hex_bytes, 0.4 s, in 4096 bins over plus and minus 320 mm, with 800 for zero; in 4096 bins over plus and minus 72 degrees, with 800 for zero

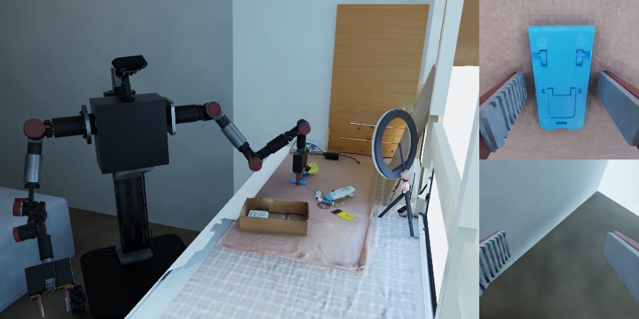R -599 934 1120, 33 68 -66, -90 3 -43, 70. L 301 830 1965, 0 100 1, -34 1 -94, 52. Base. Head 28 46. Camera 843, 0 34 94, 100 0 0

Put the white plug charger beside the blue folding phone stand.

80080080080080080000080482F76D8027F87FC89A800800800800800
